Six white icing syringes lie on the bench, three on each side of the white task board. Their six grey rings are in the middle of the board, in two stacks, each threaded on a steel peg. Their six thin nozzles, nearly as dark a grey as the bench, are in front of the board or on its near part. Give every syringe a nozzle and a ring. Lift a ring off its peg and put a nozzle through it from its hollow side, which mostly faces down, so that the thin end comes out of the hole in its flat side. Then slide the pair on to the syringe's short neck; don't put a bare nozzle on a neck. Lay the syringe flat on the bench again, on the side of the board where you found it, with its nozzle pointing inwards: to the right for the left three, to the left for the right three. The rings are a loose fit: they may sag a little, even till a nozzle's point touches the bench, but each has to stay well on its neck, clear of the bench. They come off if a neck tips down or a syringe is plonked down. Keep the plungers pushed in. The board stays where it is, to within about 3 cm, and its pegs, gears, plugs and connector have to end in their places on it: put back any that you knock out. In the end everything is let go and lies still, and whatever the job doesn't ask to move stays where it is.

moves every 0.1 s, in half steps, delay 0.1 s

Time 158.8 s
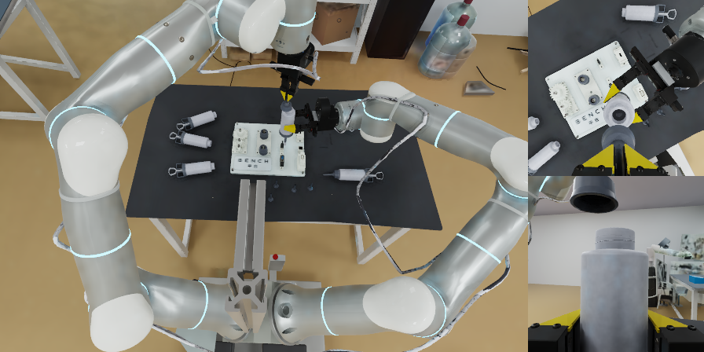C560 R521699414401501486486501599043e653646333 L522667410500600500585500447006e424608329

L515528523
L511528513
L502526506
L500522500
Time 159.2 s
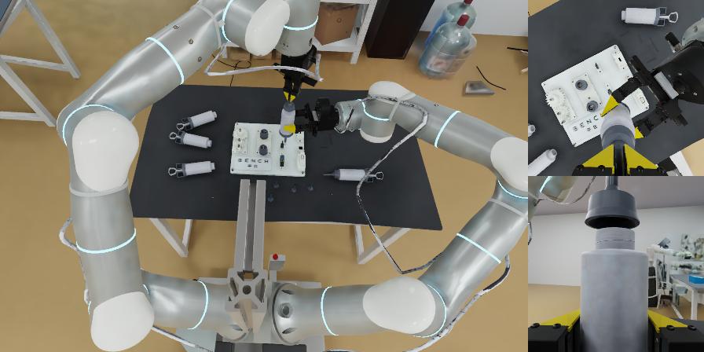C560 R521699414401501486486501599043e653646333 L525672414501600501585500447006e427610332

L498522498
L500516502
L500510504
L502506506
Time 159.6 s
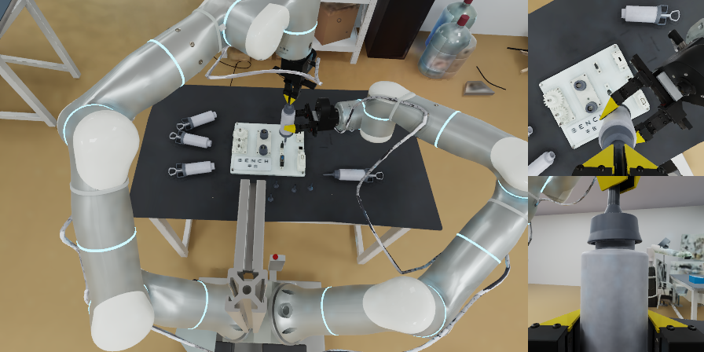C560 R521699414401501486486501599043e653646333 L525675414500600500585500447006e427610333

L504502508
L502502504
L498502498
L496502496
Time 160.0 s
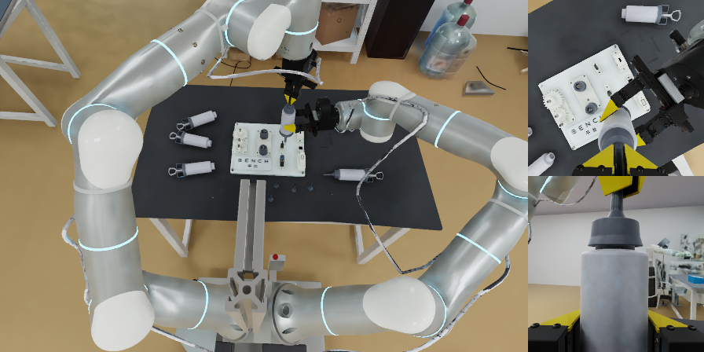C560 R521699414401501487487500599043e653646333 L526676415500600500585500447006e428611334

L494502494
L496502494500500502514
L496500496500500502514
L498500496500500500510
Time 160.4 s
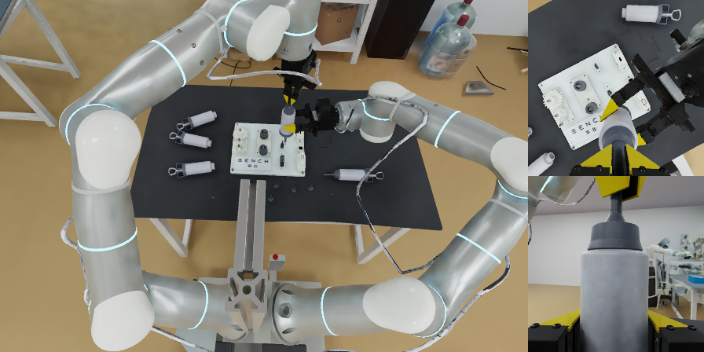C560 R521699414401501486486501599043e653646333 L525676415500600500585500447013e427611334

hold
hold
hold
hold
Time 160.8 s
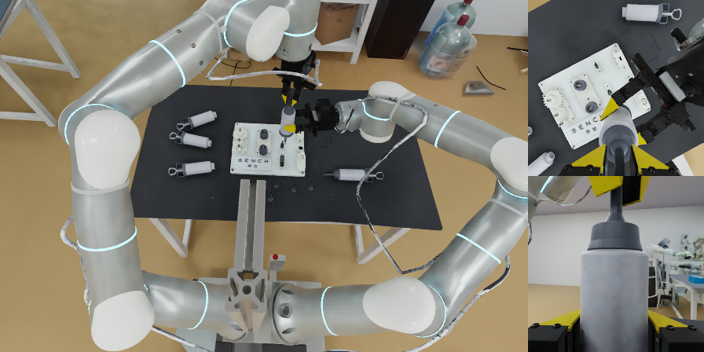C560 R521699414401501486486501599043e653646333 L525676414500600500585500447018e427611333

L500504500
L500508500
L500512500
L498516500
L496512502
L496514502
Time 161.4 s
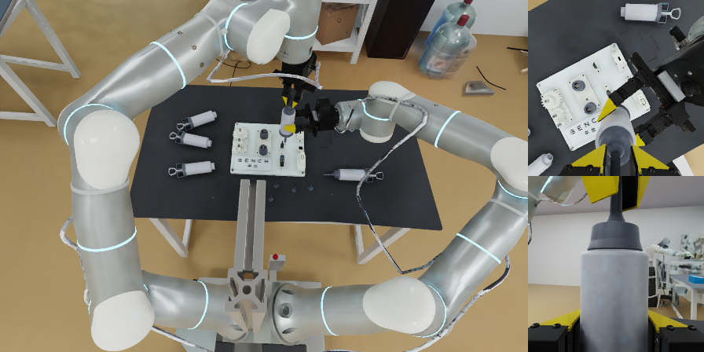C560 R521699414401501486486501599043e653646333 L526678414500600500585500447018e427611333

L496514504
L496514502
L496514502
L496514504
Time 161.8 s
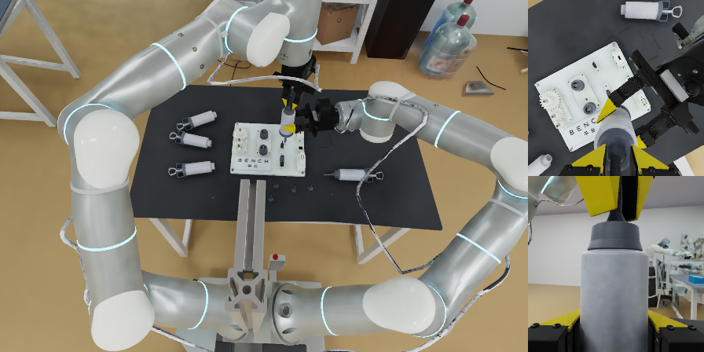C560 R521699414401500486486501599043e653646333 L526680414500600500585500447018e427611334

L494510504
L494506502
L496504502
L496504504
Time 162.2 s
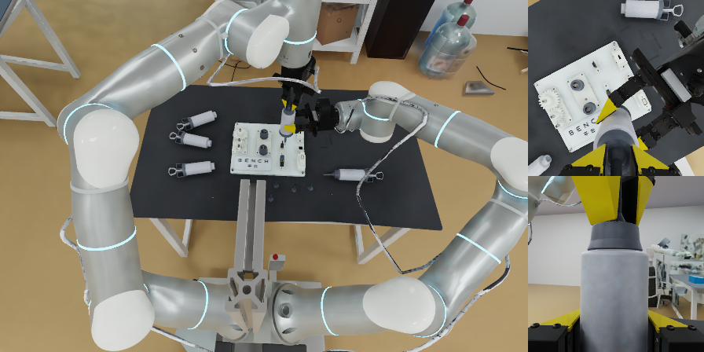C560 R521699414401500486486501599043e653646333 L525681414500600500585500447018e426611334

L496502504
L496502504
L498502502
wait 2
L498484502
L500468502
L507442514
L513426519
L517436519
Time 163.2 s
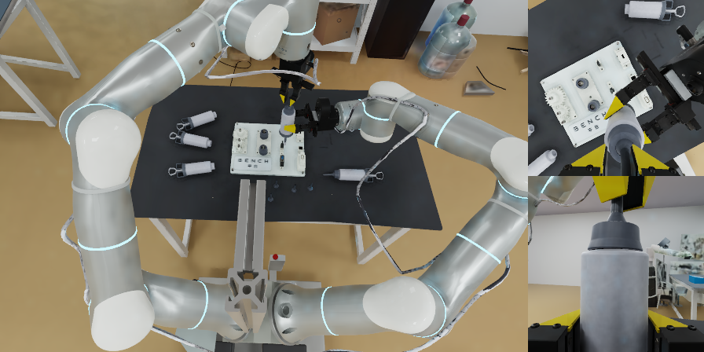C560 R521699414401501486486501599043e653646333 L524675415499600499585500447018e427611334

R512504501502502496490 L499452526
R522508501501502490490 L480466531
R548516505503504478490 L466496530500500500530
R567524508504506470490 L459526522500498500530
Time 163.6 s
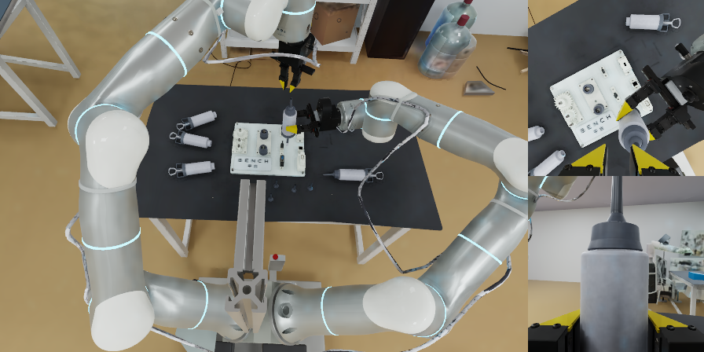C560 R523700414401506487487501599043e653644331 L522667420500600500584500447025e430612335

R550514507503504480490 L472528507500500500517
R550514503503504480490 L482536497
R562528503502504472490 L492544494
R556518505503504476490 L492544492
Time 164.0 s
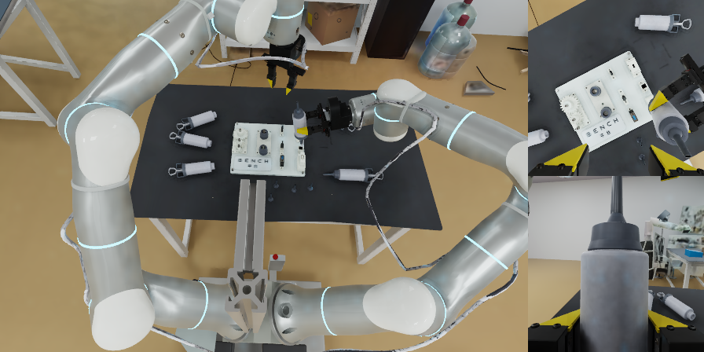C560 R534704415403523489489501599043e655638325 L517672423501600501585500447048e425612335

R556516505503506476490 L490548493
R566526504502506472490 L490550497
R556518503503504478490 L490544495
R558520505503504476490 L488548495
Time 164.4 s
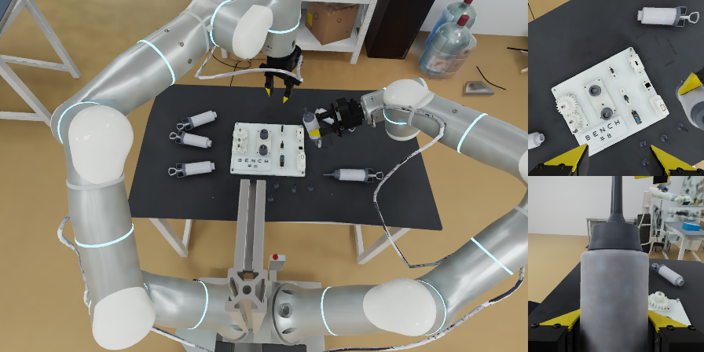C560 R545708416409540492491500600043e655633319 L516681423500600501585500447048e422612336

R566526504502506470490 L490550497
R556518505503506476490 L490544495
R556520503503504476490 L490548493
R564530505500504470490 L492550494
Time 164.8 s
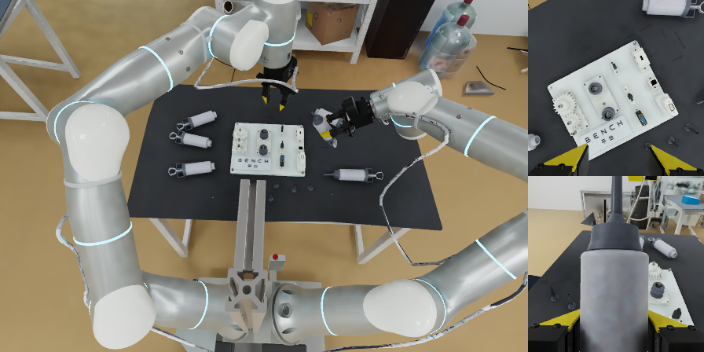C560 R557712416418557495494500600043e656629314 L514690423500600501585500447048e420613337

R552524503501504476490 L492542494
R548532503501504476490 L490546495
R554546505500506470490 L490550497
R542538502501504478490 L490544493
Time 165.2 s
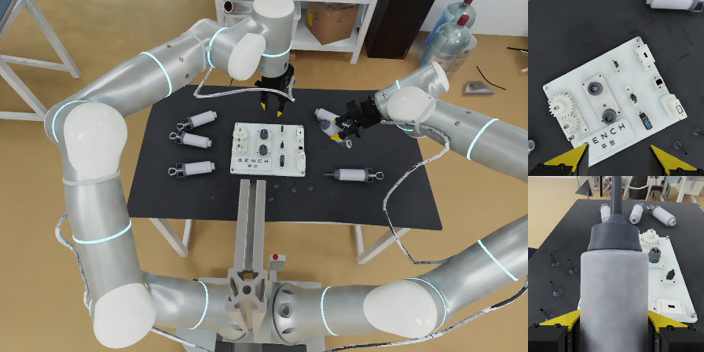C560 R567718418430572498497500600043e655627312 L512698423501600501585500447048e418614338

R540542500501502478490 L490548493
R550552505500506470490 L492548496
R540544502499504476490 L490544495
R538548498499502476490 L490548495
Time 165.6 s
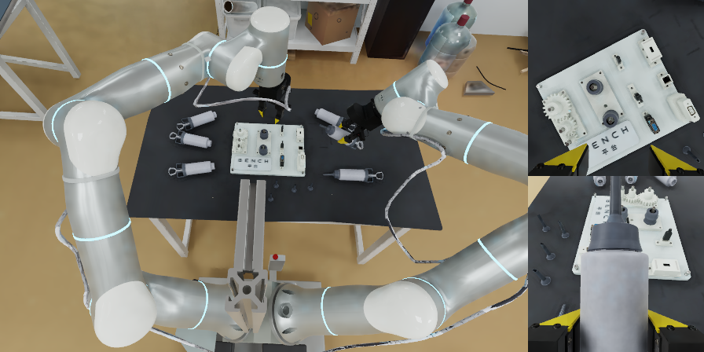C560 R576726419444583500500499600043e654625312 L510707423500600501585500447048e417615340

R548556503498504470490 L492550496
R536548500499504478490 L492546492
R536552498497504476490 L492552492
R548558501498504470490 L494554494
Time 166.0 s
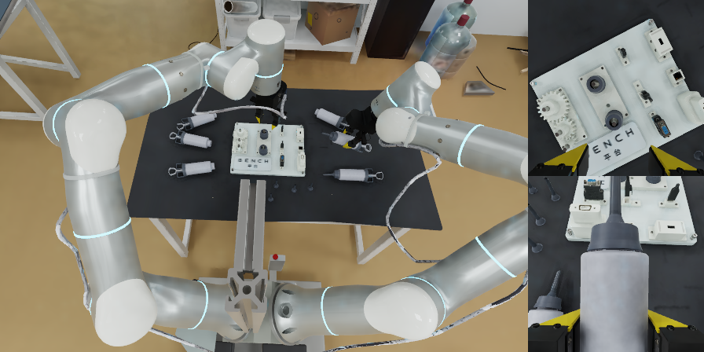C560 R584735420460592501502500600043e651624314 L508715423501600501585500447048e415617342

R534548500499502478490 L494546492
R530554494497502476490 L492552492
R530556500498502472490 L494552496
R518548495497500478490 L492546492
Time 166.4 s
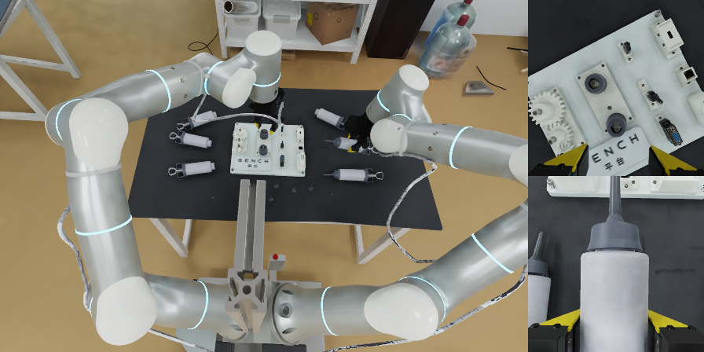C560 R591744421478598502504499600043e648624318 L507724424501600501585500447048e415619344

R514544493497500482490 L494544492
R512538497497500484490 L500536496
R508538496497500486490 L500536494
R508528498497500488490 L500528492
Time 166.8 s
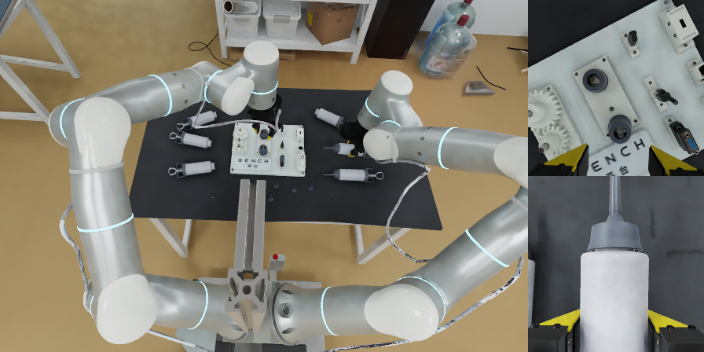C560 R594751421490600501504500600043e644624322 L506731423500600501585500447048e415621346

R506524498500500492490 L500520494
R504520500500500494490 L502514496
R504520496498500494490 L504512496
R504516498 L504512496
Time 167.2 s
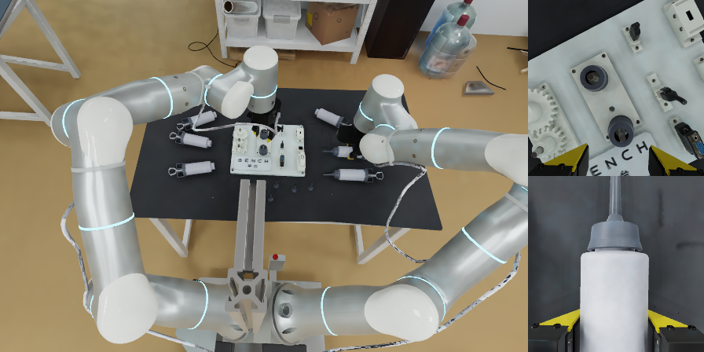C560 R594755420496600500504500600043e641624325 L505734423500600501585500447048e415622347

R504512500 L504510496
R504512500500502498490 L502506496
R504514500 L502504496
R504514498500500498490 L502502496
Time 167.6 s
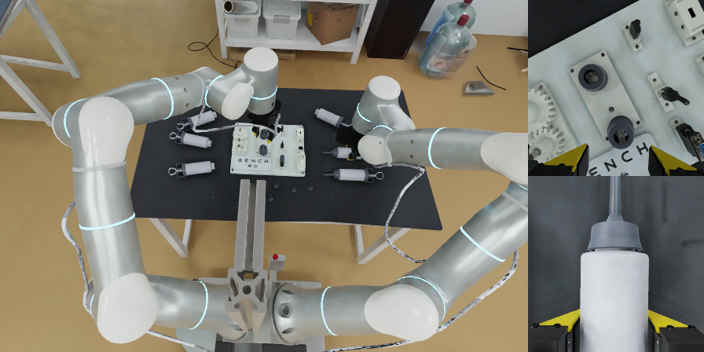C560 R594757420498600500504500600043e640624326 L505735423500600501585500447048e415622347

R504510498 L504502496
R504510498 L504502498
R506508498
R506508498
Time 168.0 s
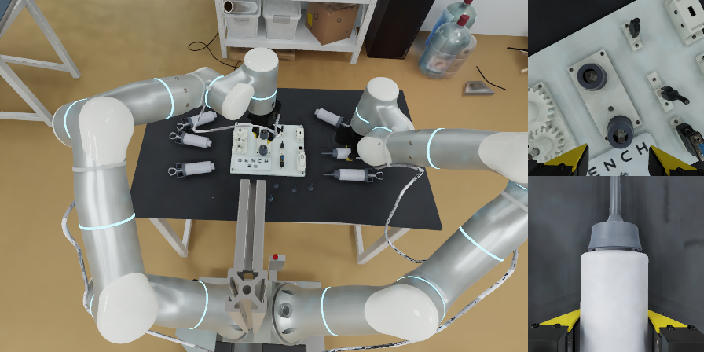C560 R594758421498600500504500600043e640625327 L506736423500600500585500447048e415623348

R506508498
R506508498
R506506498
R506506498
R506506498
R506506498
R506506498
R506506498500502498516 L500510500
R506506498500502498516 L500522500
R504492496498500500511 L498548498
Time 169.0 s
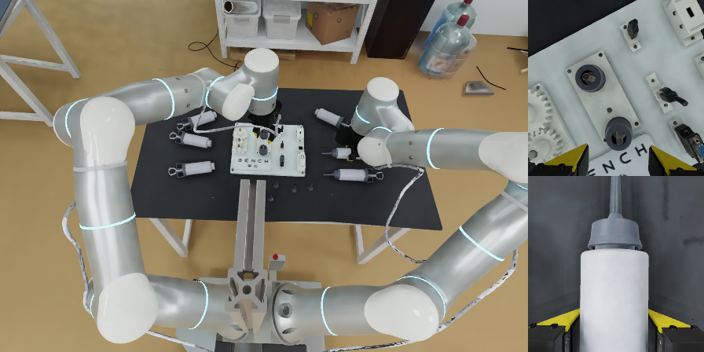C560 R595758420499600500504500600051e640624327 L506736423501600501585500447048e416623348

R500472500 L496566494
R495442512502502500500 L494566492
R491420521 L492556492
R489428523506502500500 L494536496
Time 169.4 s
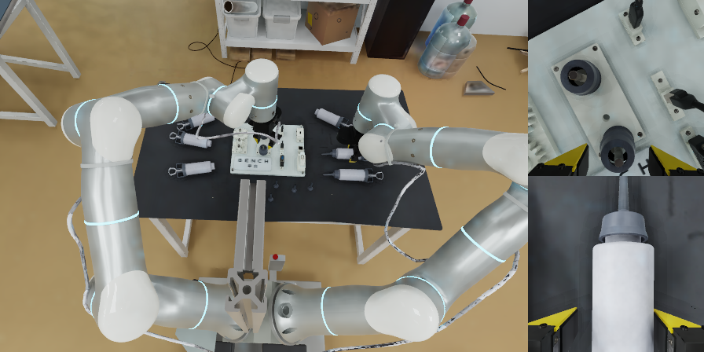C560 R596754419499600498505502600057e640623325 L507746423501600501585500447048e417626351

R486436537506510502500 L494524496
R485442547502516500500 L496516498
R483442555504516500500 L496512498
R474454568504516500500 L494508498498500502472
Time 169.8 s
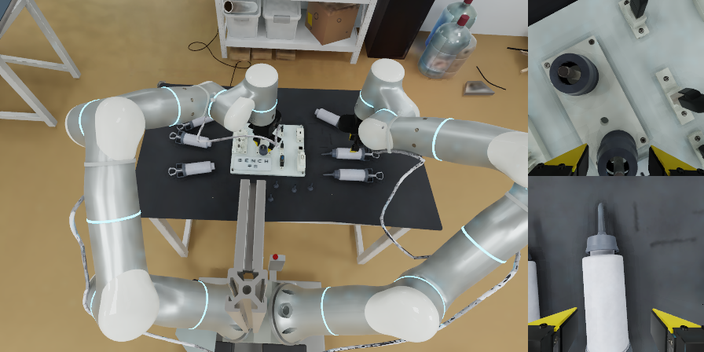C560 R594743425499600498513502599057e638621324 L507750423500600501585500447048e418628353

R472470574502518500500 L494506498498500502472
R472476582504520498500 L496504500500498500484
R479482557504512498500 L496502500500498500489
R481486557502512498500 L496504498500500500489
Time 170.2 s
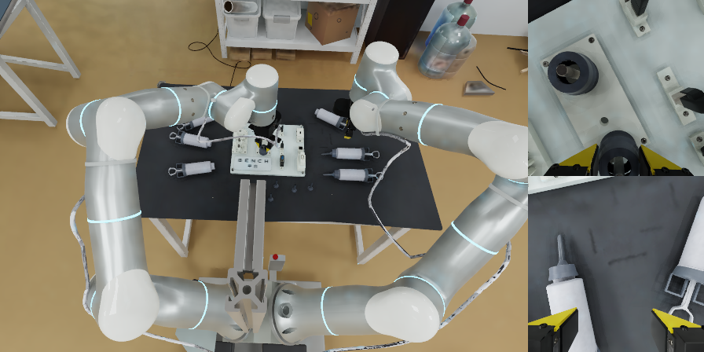C560 R590738437499600499525501597057e631622331 L506750423500600500585500447032e418628353

R479492565500518500500 L496502498498500500489
R474490582502520500500 L496502498
R483492561502514498500 L496502500
R481492561504514498500 L498492502
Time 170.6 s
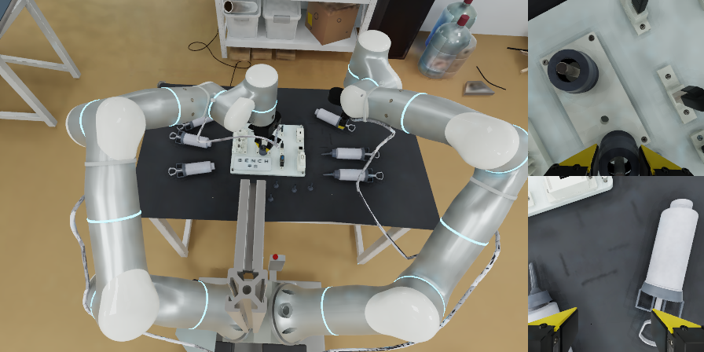C560 R586737448499600499536501593057e622625338 L506750422500600500585500447032e418628353

R480494567502520500500 L498482500
R478496577502522500500 L500474502
R487496557502514498500 L504476504
R490504545502510498500 L506454500
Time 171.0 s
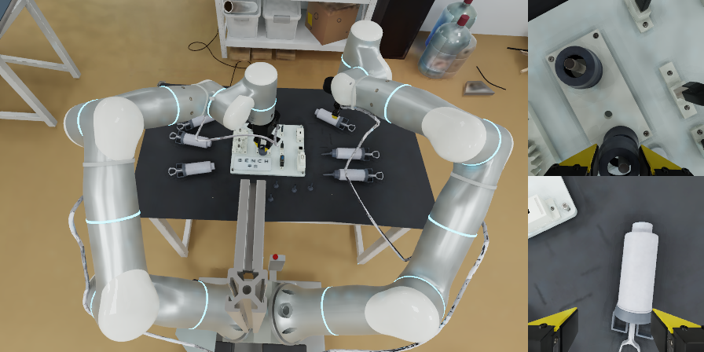C560 R582736460499600499547501588057e614630346 L505748422500600499585500447032e417627352

R490514545502512500500 L506432496
R494516536500510500500 L510430499
R499516520 L513442477
R501514512 L510450453
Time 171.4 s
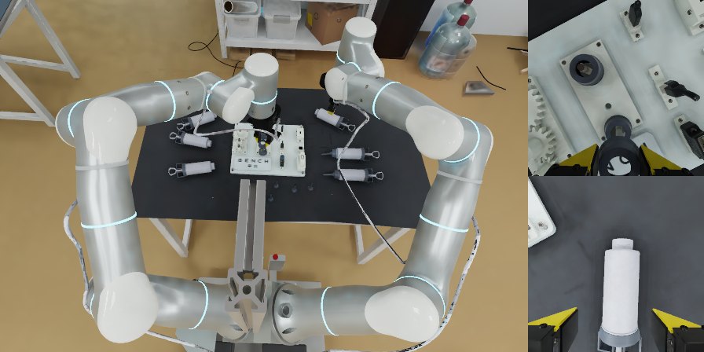C560 R579739466499600499552501585057e609635350 L505739421500600499585500447032e415623348

R502510506 L508464456
R502504504 L511478447
L508490433
R502498504 L508494419
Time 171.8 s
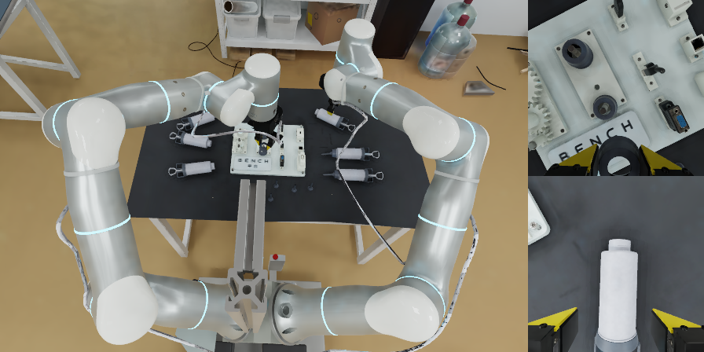C560 R579740467499600499552501585057e608636351 L506734412500600499585500448032e413618343

L510494419
L510494419
L510494419
L507494448
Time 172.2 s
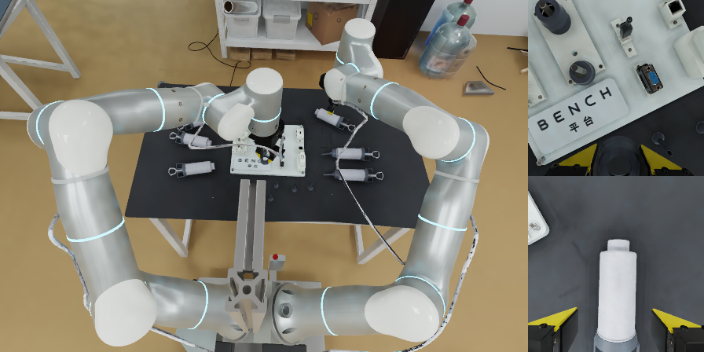C560 R580740467499600499553501585057e608636351 L508734397500600499585500448032e410614338

L507496448
L509496437
L508496419
L507494446
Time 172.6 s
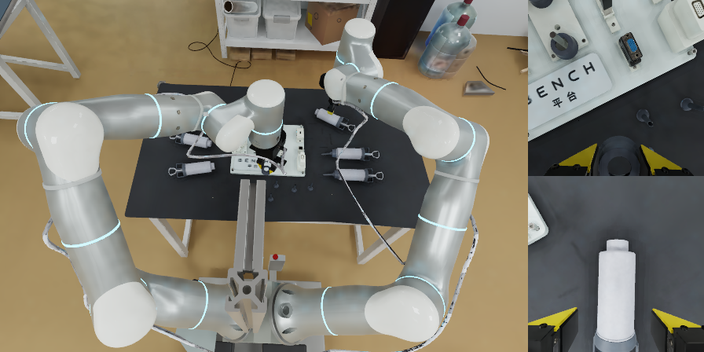C560 R580740467500600500553501585057e608636351 L508734386500600499585500448032e409611334

L507496450
L507498450
L507500444
L507498452
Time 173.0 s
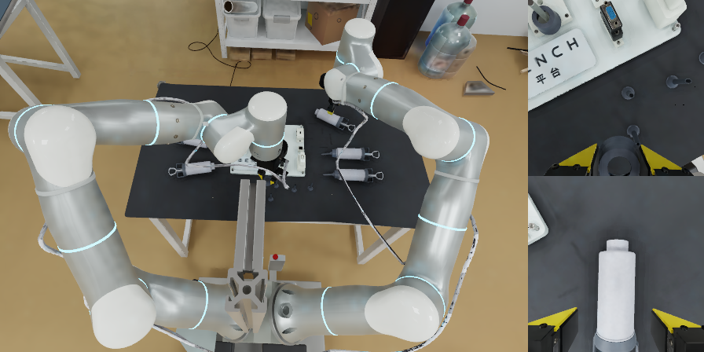C560 R580740467500600500553501585057e608636351 L509734376500600499585500448032e408609331

L504496472
L505502480
L505506482
L503508478
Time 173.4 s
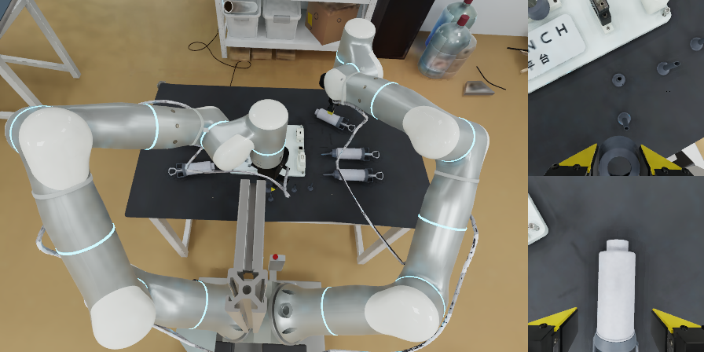C560 R580740467500600500553501585057e608636351 L510735370500600499585500447032e407608330

L503508480
L503506484
L503504488
L504508492
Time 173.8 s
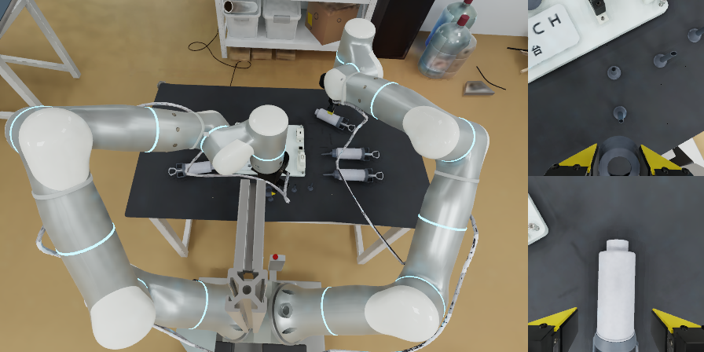C560 R580740467500600500553501585057e608636351 L510736367500600499585500447032e408608330

L504510496
L502512496
L500508496
L500506498
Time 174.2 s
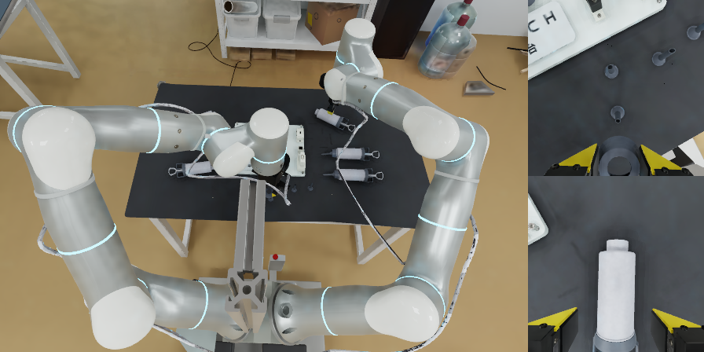C560 R580740467500600500553501585057e608636351 L510738367500600500585500447032e409608330

hold
hold
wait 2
R498512500 L502504504
R498526502500502498500 L502508508
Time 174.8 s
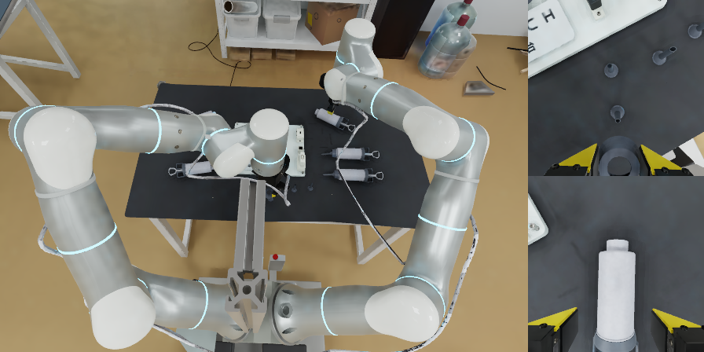C560 R580740467499600500553500585057e608636352 L510738366500600499585500447032e409609331

R498554500 L507520516
R498574498 L511528523
R500556494 L507520516
R502550492 L507528514
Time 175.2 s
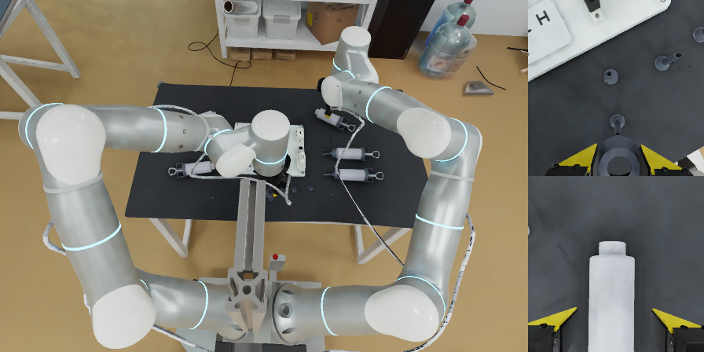C560 R579749468500600500554500584057e607640354 L512742369500600499585500447032e412611334

R500546498 L509540516
R500542494 L505558510
R502530492 L500558504
R500514496 L498540502
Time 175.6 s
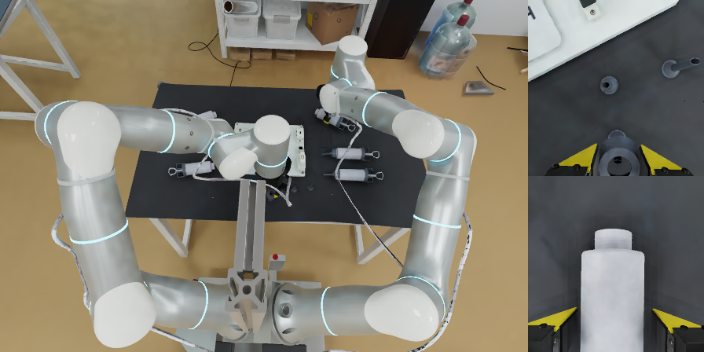C560 R579757468500600500554500584057e606643356 L513750371501600500585499447032e415614338

R498504498500500500471 L498530502
R498502498500500500471 L500526504
R500502498500500500483 L500522502
R500502498500500500486 L500514502
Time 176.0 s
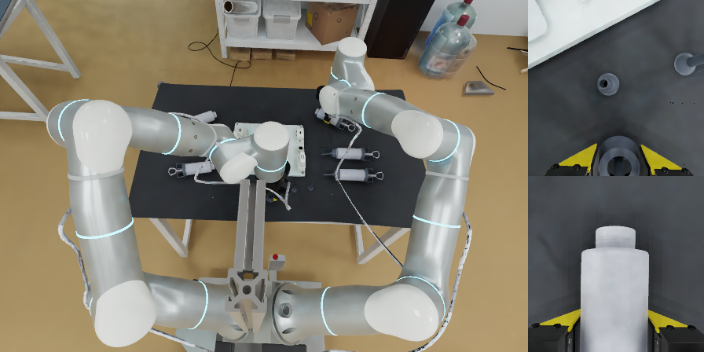C560 R579758468500600500554500584043e606643356 L513756371500600499585500447032e418617341

R500502496500500500486 L502510504
R500502496500500500486 L500506504
R500502496
R500502496 L500498504502500500514
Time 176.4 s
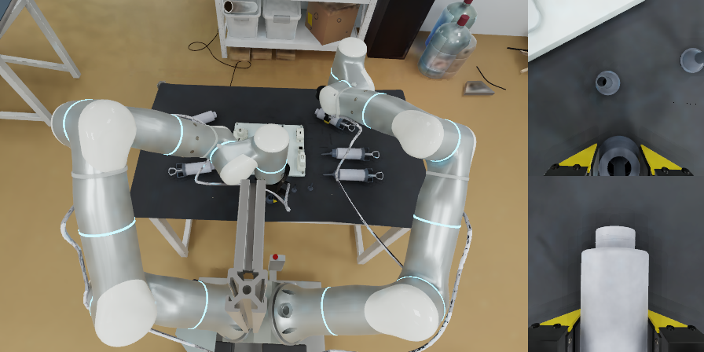C560 R579758468500600501554499584043e607643356 L513758371500600499585500447032e419618342

L502498504502500500509
L502498502500500500505
L502498502
hold
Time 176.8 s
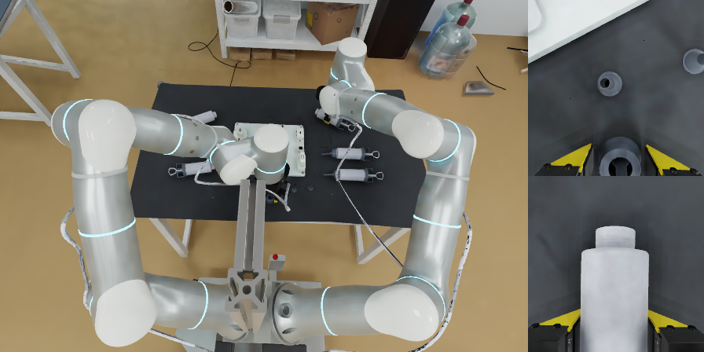C560 R579758468500600501554499584043e607643356 L513758371500600500585500447041e419617342

hold
L502492500
L502488498
L502484500
L500484500
L500484498
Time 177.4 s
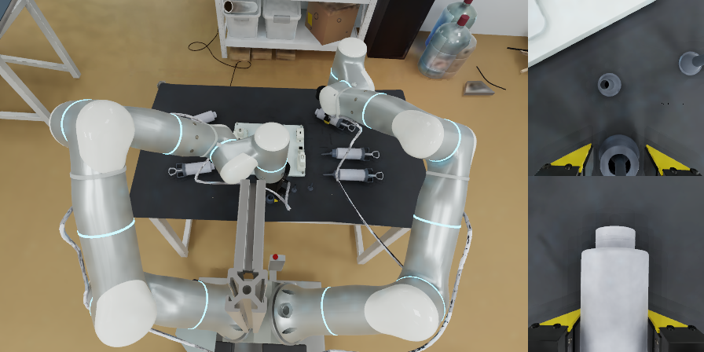C560 R579758468500600501554499584043e607643356 L513757371500600500585500447041e419617342

L500486498
L500490496
L500494496
L500496496
